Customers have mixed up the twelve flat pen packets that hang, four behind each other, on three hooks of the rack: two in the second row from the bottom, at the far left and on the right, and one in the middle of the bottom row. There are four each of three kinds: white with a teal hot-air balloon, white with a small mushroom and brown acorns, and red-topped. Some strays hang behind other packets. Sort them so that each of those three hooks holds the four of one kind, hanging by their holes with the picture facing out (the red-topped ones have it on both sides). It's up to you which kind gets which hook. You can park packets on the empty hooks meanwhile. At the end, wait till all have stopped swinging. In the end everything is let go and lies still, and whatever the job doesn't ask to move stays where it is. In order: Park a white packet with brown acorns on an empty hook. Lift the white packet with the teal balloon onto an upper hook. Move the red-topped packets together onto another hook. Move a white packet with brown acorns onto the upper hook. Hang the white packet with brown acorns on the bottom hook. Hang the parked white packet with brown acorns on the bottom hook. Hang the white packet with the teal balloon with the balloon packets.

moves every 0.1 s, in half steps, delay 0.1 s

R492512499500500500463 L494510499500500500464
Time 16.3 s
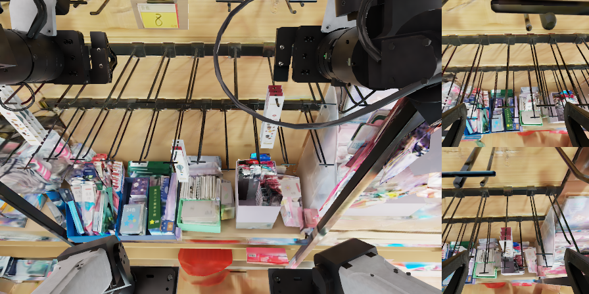C553 R535560340504553585600499496098 L442563343504557582600499496098

R486522497502500500463 L487520495502500500464
R473548495502500500483 L477540490504500502482
R469562493 L475548488508502501500
R481548494502506502500 L485534489506506501500
R483550494504510502500 L487538491506508501500
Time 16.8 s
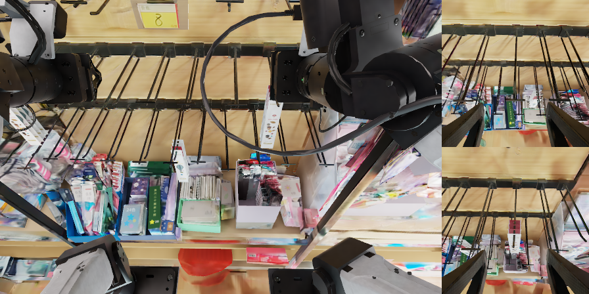C553 R528569339501554584600497501062 L436572341501558581600498500063

R479554494508510503500 L483540492510508503500
R473568491506510501500 L476556486510506501500
R475572492504510502500 L476558486510508501500
R475570494506512501500 L479558488510510501500
R473572495504512502500 L481556488510510503500
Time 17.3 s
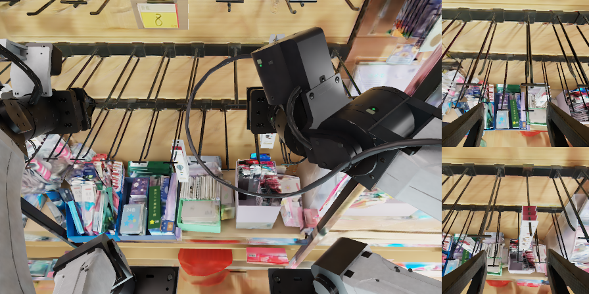C553 R520582338499552586600498502062 L429585338499556583600499502063

R487548495504512500500 L493532493508512503500
R487550495504512500500 L491532493508512503500
R481556496506510501500 L483538494510510503500
R473570495506508501500 L477560488508508501500
R475576492504510500500 L477564488508508501500
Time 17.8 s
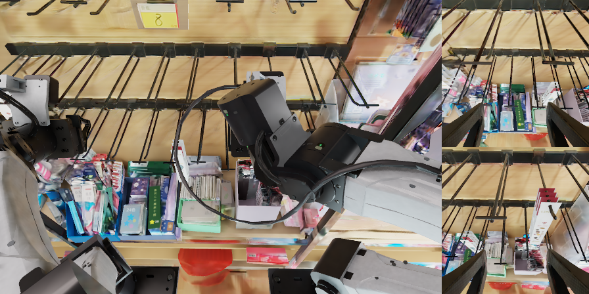C553 R514593336499550587600499502062 L424594336498553585600500502063

R475578490504510500500 L477564488508510501500
R475576490504510500500 L477562488508510501500
R477574494506510501500 L479560490510510501500
R479574496506510499500 L483558494510510501500
R485570495506508497500 L487554495508510501500
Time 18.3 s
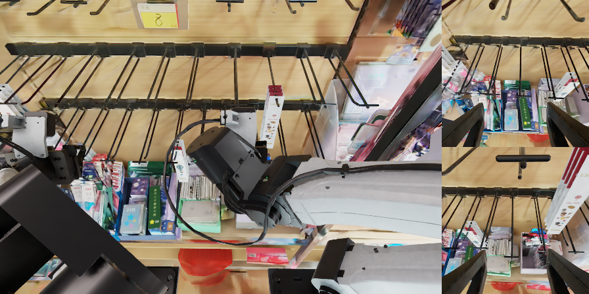C553 R504611335499549587600499502062 L415611333498552586600500503063

R496546496504508500500 L496534496508510499500
R500538500504508500500 L500526500508508501500
R500532504506508499500 L500522504508508501500
R500536502504506498500 L500526504506506499500
R504532500504506496500 L500522504506504499500
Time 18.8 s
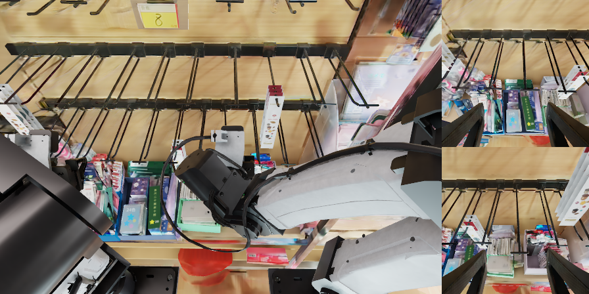C553 R500621335499548588600499501062 L413620333499550587600501501063

R504524502504506498500 L500516504506504499500
R506516501504506498500 L502508502504504498500
R510514501504506500500 L504506504504504498500
R510514503504506500500 L503504506506504499500
R513518505 L505508506506504499500
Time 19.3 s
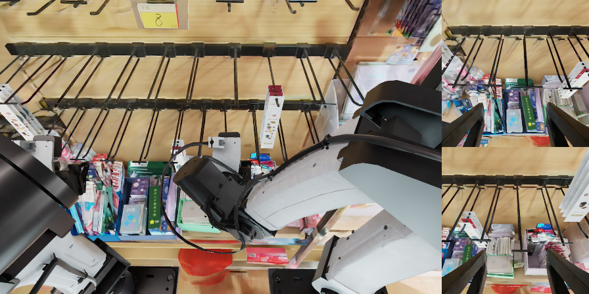C553 R499625335500547588600499501062 L412624333499549587600501501063

R513520507 L509510507504504496500
R513516505 L509506507504504496500
R514510503 L507502505504504496500
R514506503 L509498505504504498500
R512504503 L509496505504504498500
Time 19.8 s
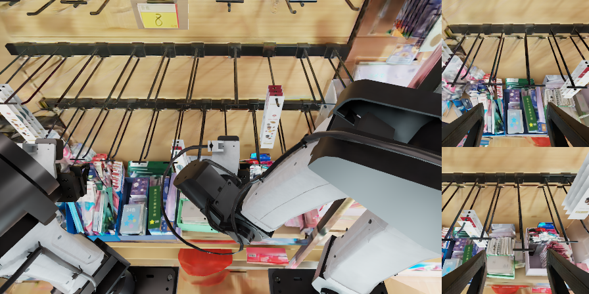C553 R499628336500547588600499501062 L411626333498549587600501501063

R512504503 L507496505504504498500
R512504503 L507494505504504498500
R512502503 L509496505504504498500
R510500503 L506494503
R506498501 L506498501
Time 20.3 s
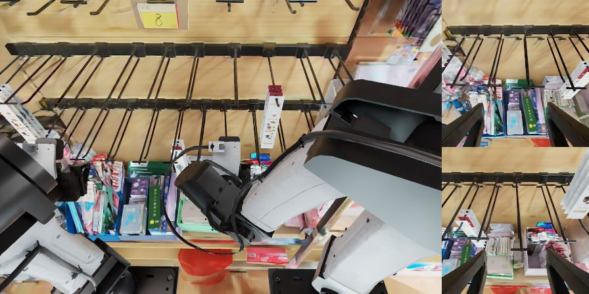C553 R500628336501547588600498500062 L412626334499548588600501500063

hold
hold
hold
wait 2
R515502505
R527504511504500500500
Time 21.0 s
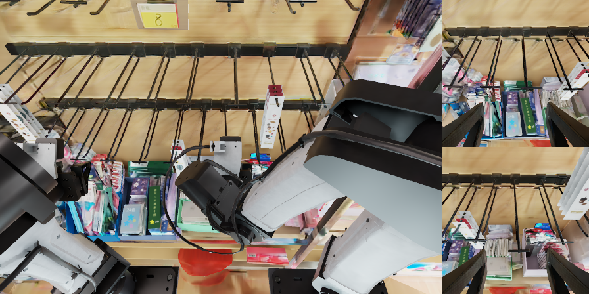C553 R500628336502546589600498499062 L412626334500547588600500499063

R550506521506500499500
R563510524506496497500
R558518518503494492500
R556522516501490490500
R556522520501488490500
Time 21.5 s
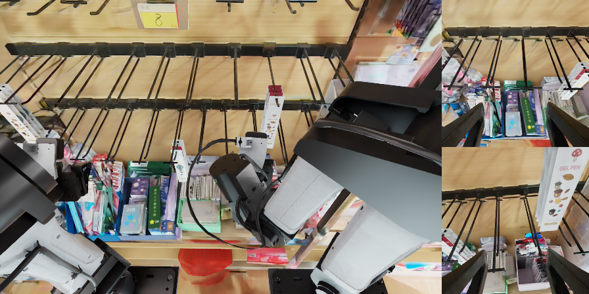C553 R514627342506538592600503492062 L412626334500547588600500499063

R563522524501488490500
R536524514497486490500
R518522522495482490500
R511514533500482496500
R512512539502484498500
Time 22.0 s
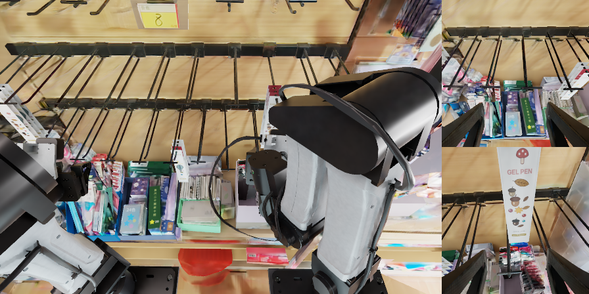C553 R527630347510534594599500490062 L412626334500547588600500499063

R495512527500484498500
R481506532500484500500
R476498539502486502500
R480496540502488504500
R481500534500488502500
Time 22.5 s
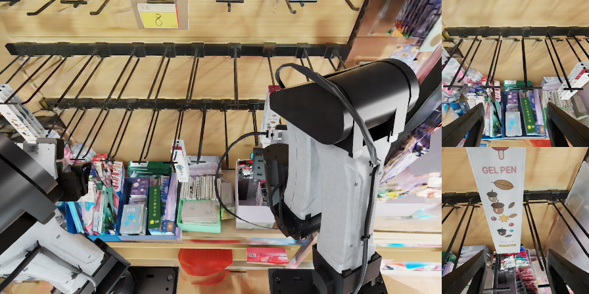C553 R531632351509534594600498492062 L412626334500547588600500499063

R481500530500490502500
R479498528502490502500
R481498528502490504500
R483498530502492504500
R483498526502492504500
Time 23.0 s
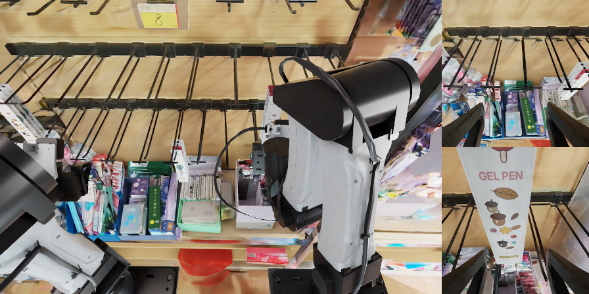C553 R531633355508534594600497493062 L412626334500547588600500499063

R482498520500492504500
R483498514500492502500
R483494514502492504500
R483490514504492504500
R483490514504492504500
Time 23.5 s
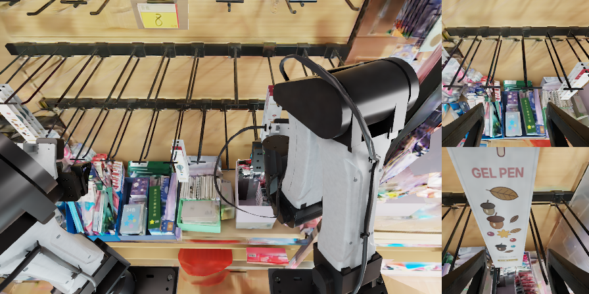C553 R531633357508535593600497493062 L412626334500547588600500499063

R485492512502492504500
R491494507
R494496505
R496496502
hold
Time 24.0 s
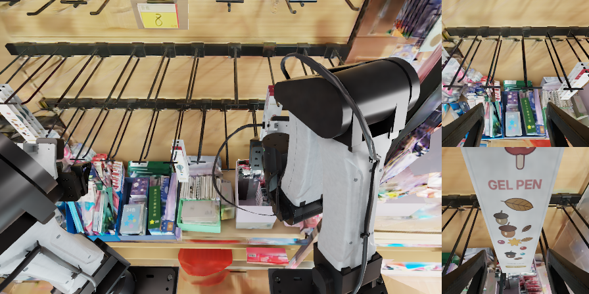C553 R529633358504534594600499496062 L412626334500547588600500499063

hold
R500496500
R500496500
R500496500
hold
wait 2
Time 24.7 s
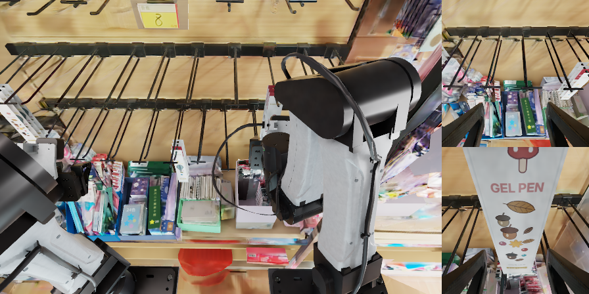C553 R529633359503534594600499497062 L412626334500547588600500499063

hold
hold
R500500500500500500460
R500500500500500500460
R500500500500500500460
R500500500500500500468
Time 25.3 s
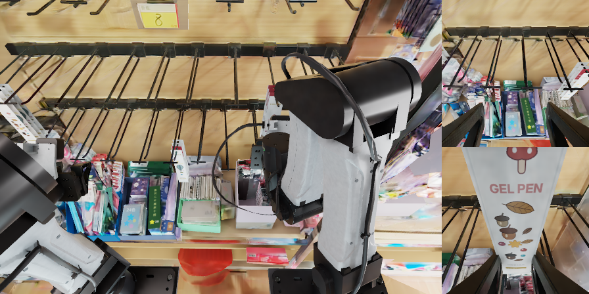C553 R529633359503534594600499497032 L412626334500547588600500499063

R499500492498500500468
R496498482494500501468
R497498472490500501490
R500498464488502501490
R500500460488502503490
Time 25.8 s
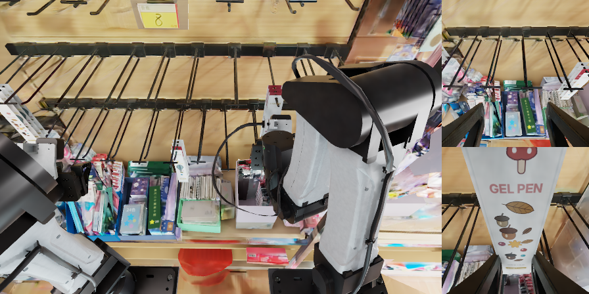C553 R528632357503538593600498497032 L412626334500547588600500499063

R502500458488504503490
R502496458488504501490
R502494460490504501490
R502488462494504503490
R502486462
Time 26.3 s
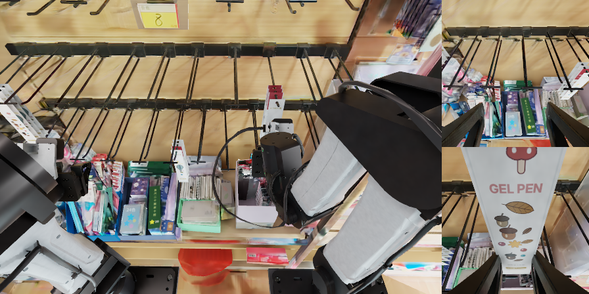C553 R528631349503546589600499498032 L412626334500547588600500499063

R502490456498504500490
R503496451496504500490
R476510460
R451522471
R462528480496508498490
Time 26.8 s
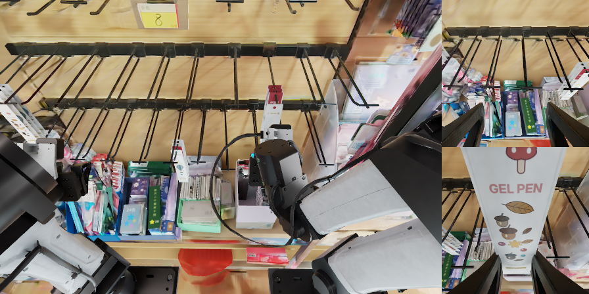C553 R523629342499548588600500501032 L412626334500547588600500499063

R460514504502512500490
R454506519506514501490
R446508522506512501490
R464504518506512501490
R474500517506512501490
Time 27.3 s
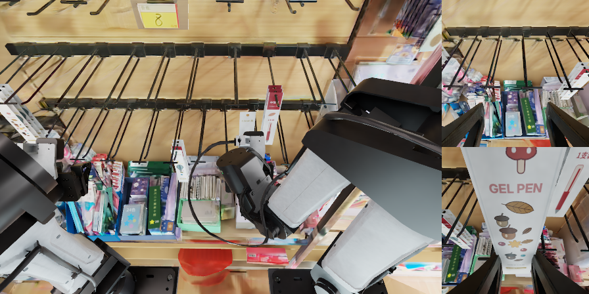C553 R511633342499549587600499502032 L412626334500547588600500499063

R480502518506510499490
R480504516504508498490
R485506512502506496490
R487504509502506496490
R497508510502506496490
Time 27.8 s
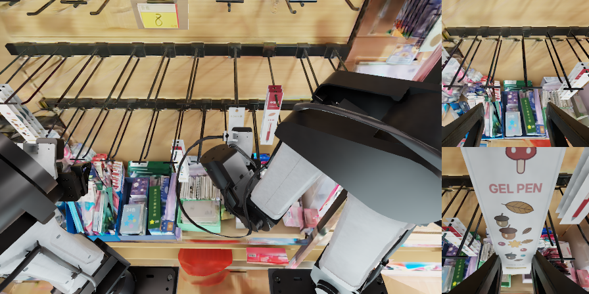C553 R505632345500547588600501500032 L412626334500547588600500499063

R503512514502506496490
R508512517502506496490
R506510519502504496490
R510508515500504496490
R507510509
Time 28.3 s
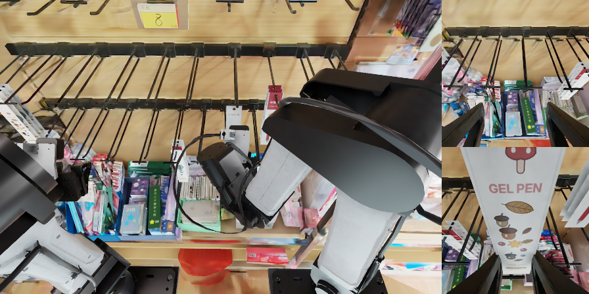C553 R504632347501546589600501499032 L412626334500547588600500499063

R505510506
R503510506
R505510506
R505510506
R504508504
hold
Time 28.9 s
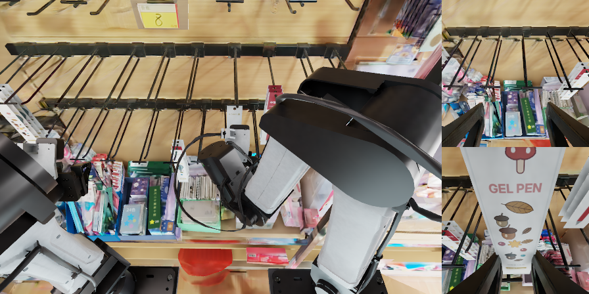C553 R505633348502547588600499498032 L412626334500547588600500499063

hold
hold
hold
hold
R502500504
R503500506
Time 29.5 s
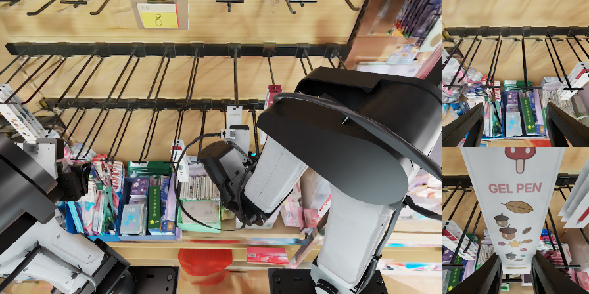C553 R505634348502547588600499498032 L412626334500547588600500499063

R503502508
R503502508
R501504508
R499504506
R496504504
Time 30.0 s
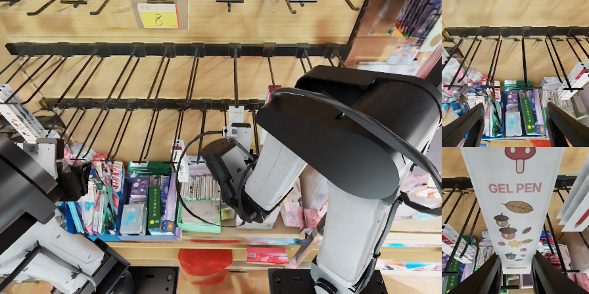C553 R506634350503546589600499497032 L412626334500547588600500499063

hold
hold
hold
hold
R498502500
R500502502
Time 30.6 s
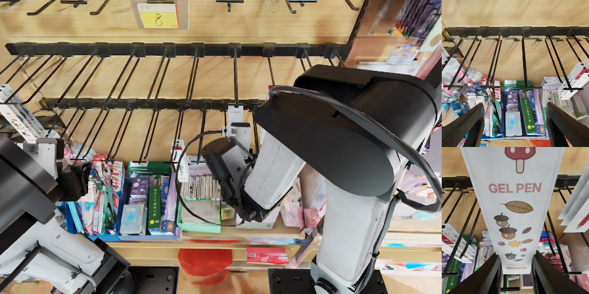C553 R506634350503546589600499497032 L412626334500547588600500499063

R501504506
R501504510
R501506512
R501508512
R499508510
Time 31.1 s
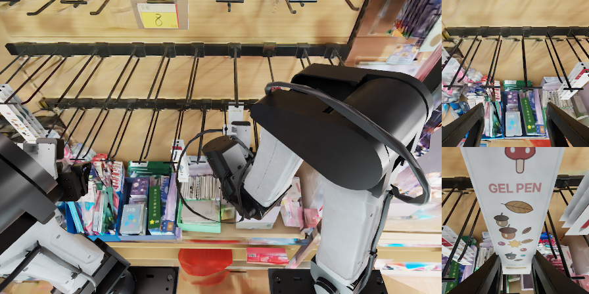C553 R506635352503546589600499497032 L412626334500547588600500499063

R499508510
R499504508
R500504504
hold
hold
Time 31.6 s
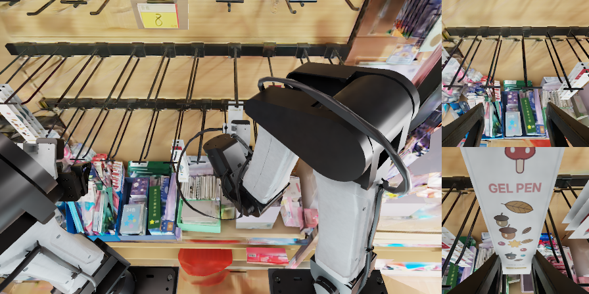C553 R506636354503546589600499498032 L412626334500547588600500499063

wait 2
R501502510506500499490
R502506520508500499490
R503510514
R503506514504500496490
R500502516506498497490
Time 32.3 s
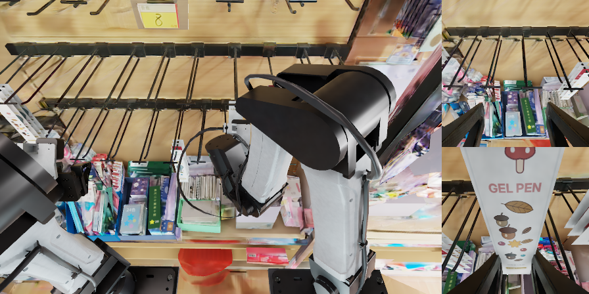C553 R506637357502543590600500497032 L412626334500547588600500499063

R502504518508498497490
R501506512
R501506510504500496490
R499502512
R502502516506500497490
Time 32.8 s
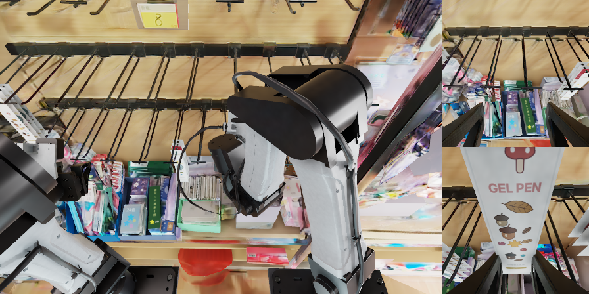C553 R506637360502539592600499498032 L412626334500547588600500499063

R503502512
R502506504
hold
hold
hold
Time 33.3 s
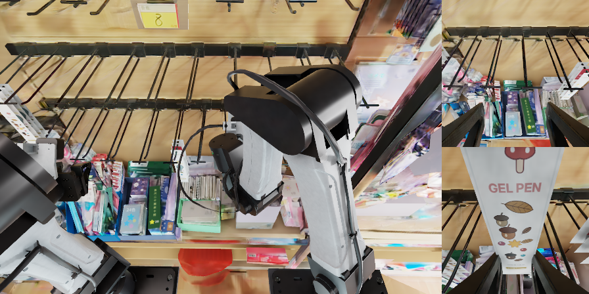C553 R506637362503536593600499498032 L412626334500547588600500499063

R497500492500498500530
R497500486500498502530
R495500466498498500524
R496502444
R480502426500500500500
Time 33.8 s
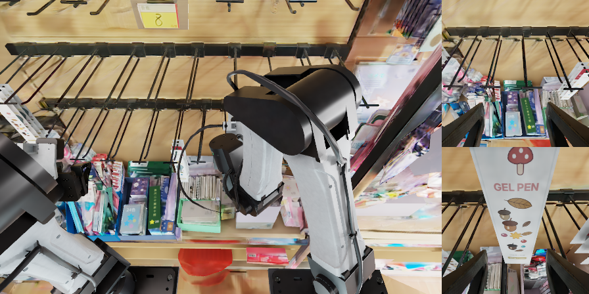C553 R506637360502536593600499499061 L412626334500547588600500499063

R464492423504504502500
R463488433508508503500
R462494444510512503500
R459502454513514505500
R447512457515512505500
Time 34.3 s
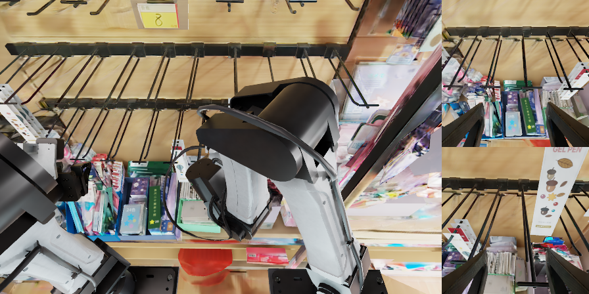C553 R495638347498535594600498503061 L412626334500547588600500499063

R469512469510512503500
R482530480510512501500
R485548487512512501500
R478570486512510499500
R486550483510506497500
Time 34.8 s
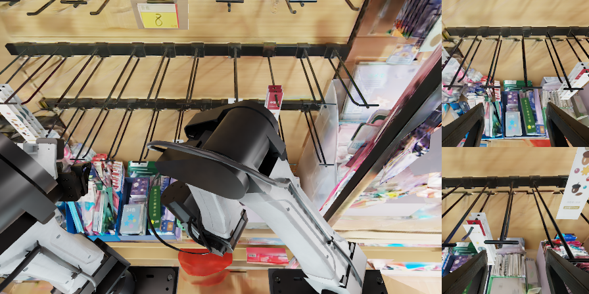C553 R486646343500528596600500500061 L412626334500547588600500499063

R489548489510506497500
R489556495510506499500
R485576493510504495500
R493558491505504491500
R487554493505504491500
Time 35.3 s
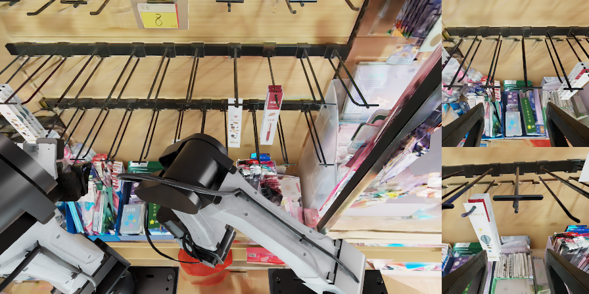C553 R481658343500523597600503499061 L412626334500547588600500499063

R476554498506504495500
R470570499506502495500
R483552496503502494500
R478548498505502493500
R466550503510504495500
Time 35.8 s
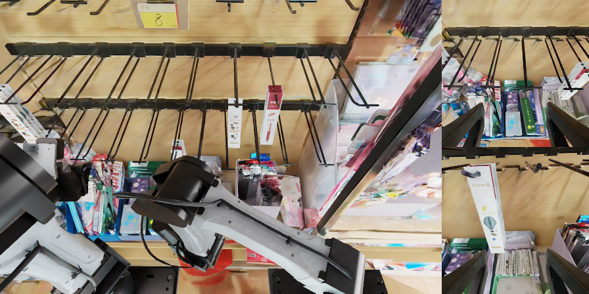C553 R475672345501520598600501499061 L412626334500547588600500499063

R458562506510502495500
R476546498507502491500
R481542510505502491500
R474542525507504493500
R480538522505502493500
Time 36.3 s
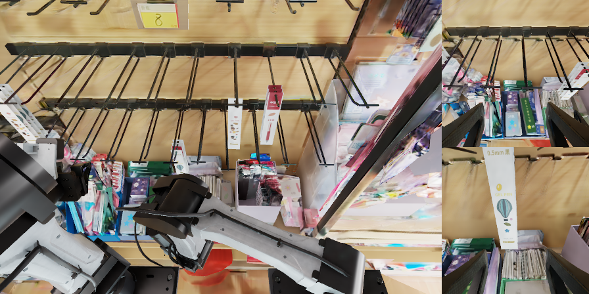C553 R468681348501516599600502499061 L412626334500547588600500499063

R497528528503502492500
R508516541501502492500
R507510550503502494500
R505508546503500494500
R503510526501498492500
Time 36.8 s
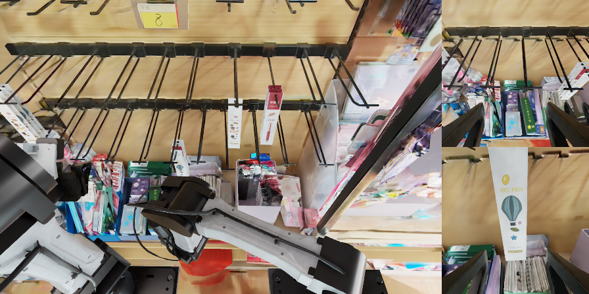C553 R464686357503511599600502496061 L412626334500547588600500499063

R502512520499496492500
R500510520499496494500
R502510522
R504510518
R501510514
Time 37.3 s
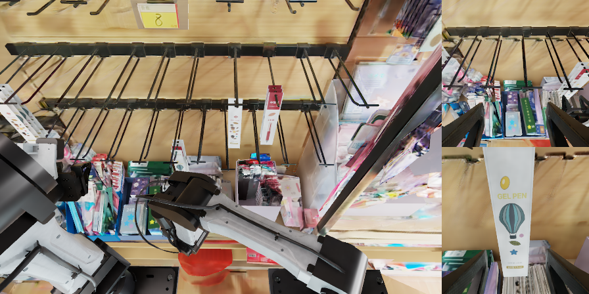C553 R465686363503509599600500497061 L412626334500547588600500499063

R501510512
R501512512
R503514514
R503514508
R504514502497498494500
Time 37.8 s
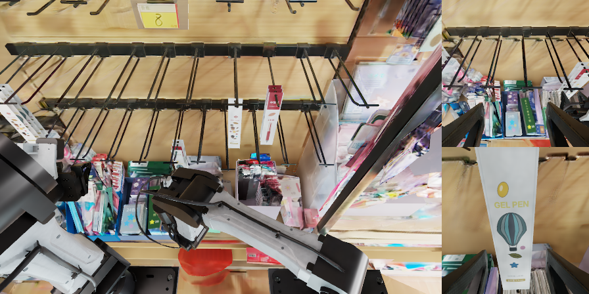C553 R465686366503509600600501497061 L412626334500547588600500499063

R502514498498498496500
R502514496
R504512496
R504510496
R502510498
R502508498
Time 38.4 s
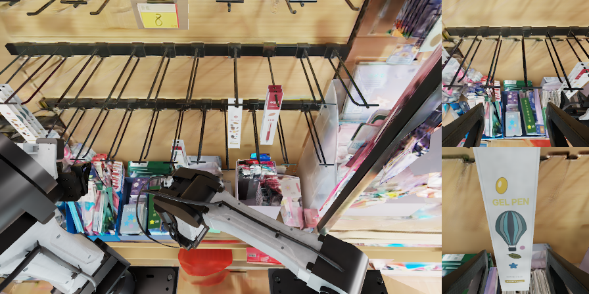C553 R465687367503509600600500497061 L412626334500547588600500499063

R502506498
hold
hold
hold
R496500496498500500460
R491500495498500500460
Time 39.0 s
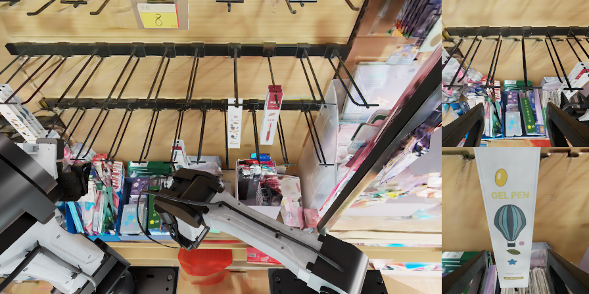C553 R465688367502510599600499498050 L412626334500547588600500499063

R491496495500500502460
R491494495500500502468
R491494489496500502468
R492494483494500503468
R494492477488500503490
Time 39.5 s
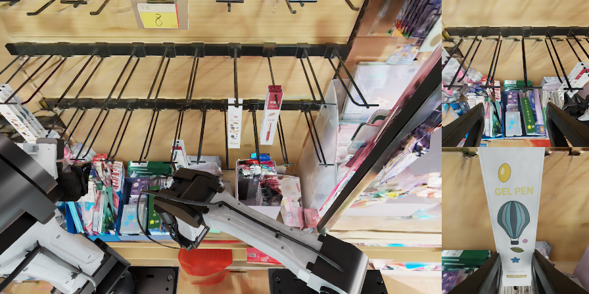C553 R465688366502511599600498498032 L412626334500547588600500499063

R495492468486500503490
R494492464484500506490
R492492463484500506490
R492492465491500507490
R493490469495498509490
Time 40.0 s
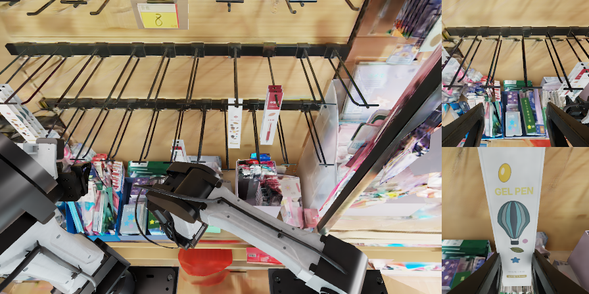C553 R465688363503521598600497497032 L412626334500547588600500499063

R495488466
R494486464
R494480460
R494476456
R494474456
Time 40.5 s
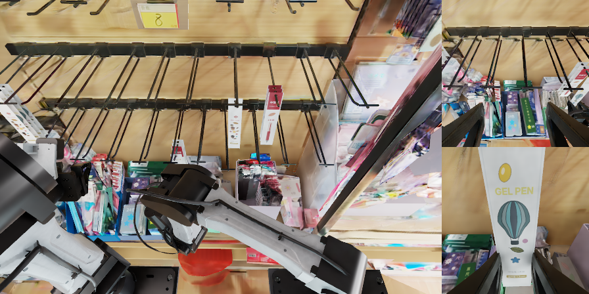C553 R465688357502524597600498499032 L412626334500547588600500499063

R493472454
R494476444
R495480434
R497484426
R498488422
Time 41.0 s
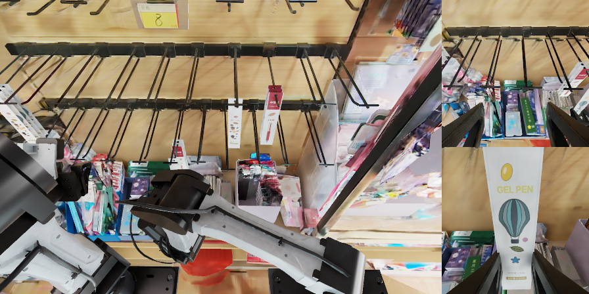C553 R464686348501524597600498500032 L412626334500547588600500499063

R527476447505506508490
R553464470509510511490
R571454485509510511490
R578452494509510507490
R559454502507508505490
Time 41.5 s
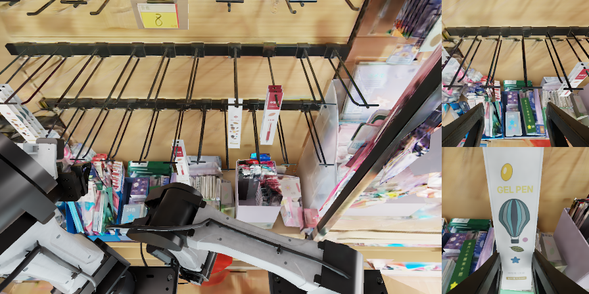C553 R473687337499525597600498501032 L412626334500547588600500499063

R545424506506508501490
R535390505506504503490
R511354509509504505490
R493342513509504505490
R471342515506502503490
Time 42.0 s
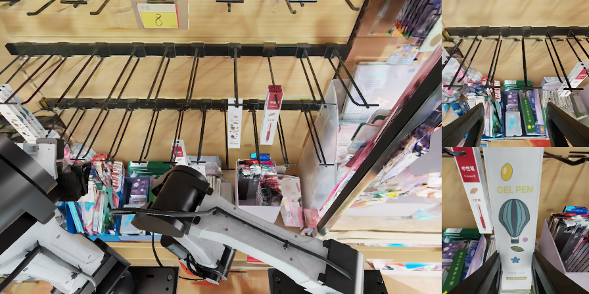C553 R483672337502524597600498499032 L412626334500547588600500499063

R461344514506502503490
R453346517507502505490
R448348519507502509490
R438362524509504509490
R425372534509504509490
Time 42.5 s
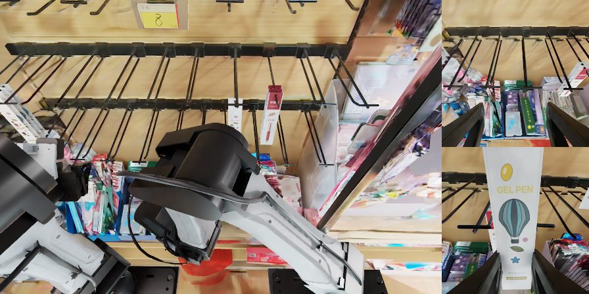C553 R474646341502524597600495499032 L412626334500547588600500499063

R429402533509504509490
R447422528509504511490
R464444520507504509490
R474452517507504507490
R476454517507504507490
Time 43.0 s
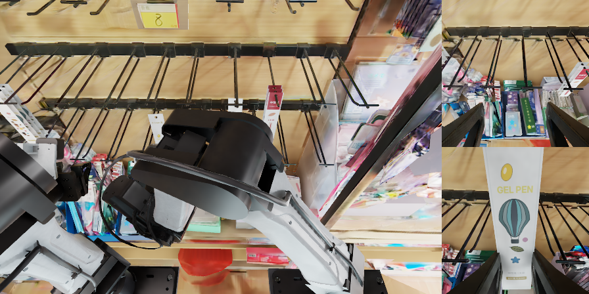C553 R462635345501523597600495500032 L412626334500547588600500499063

R481458514507504507490
R489462515507504505490
R496466519507504505490
R496468522505504506490
R494468525505504506490
